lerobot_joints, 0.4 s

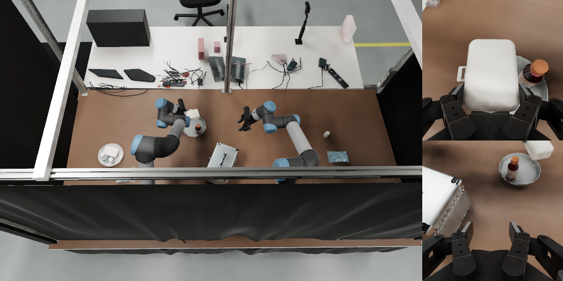R joints -173 -77 100 -117 -54 -83, 533 -47 240, -2 59 -81, 100 3 0, 52. L joints -186 -60 97 -143 -123 62, 677 325 129, 16 -56 -81, -96 -29 1, 70. Camera -493 146 2055, 45 0 -89, 1 -100 0
{"right_j1.pos": -172.6, "right_j2.pos": -76.6, "right_j3.pos": 99.5, "right_j4.pos": -117.3, "right_j5.pos": -54.2, "right_j6.pos": -82.7, "right_grip.pos": 61, "left_j1.pos": -186.5, "left_j2.pos": -59.5, "left_j3.pos": 96.5, "left_j4.pos": -142.6, "left_j5.pos": -122.7, "left_j6.pos": 62.3, "left_grip.pos": 83}

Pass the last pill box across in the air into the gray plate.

{"right_j1.pos": -172.6, "right_j2.pos": -76.6, "right_j3.pos": 99.5, "right_j4.pos": -117.3, "right_j5.pos": -54.2, "right_j6.pos": -82.7, "right_grip.pos": 61, "left_j1.pos": -186.4, "left_j2.pos": -56.7, "left_j3.pos": 98.0, "left_j4.pos": -146.8, "left_j5.pos": -122.7, "left_j6.pos": 62.4, "left_grip.pos": 70}
